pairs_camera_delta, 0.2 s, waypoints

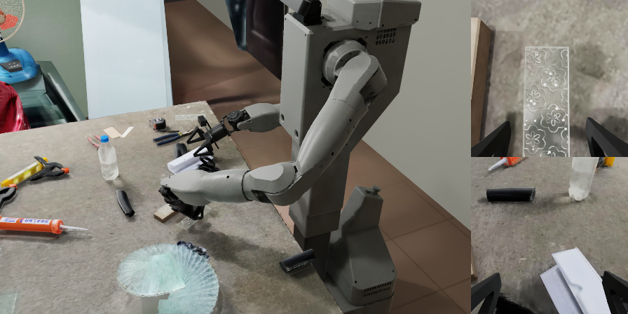R -171 -37 2156, -86 51 -2, -34 -54 76, 89. L -153 207 1978, 30 48 82, 81 34 -49, 65. Camera 1312, 0 -83 -56

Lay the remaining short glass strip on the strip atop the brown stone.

R: position x=-1 y=-1 z=-2 grip=-1 | L: position x=+1 y=+4 z=+5 rotation rx=+0.0 ry=+0.1 rz=-0.1 grip=+2
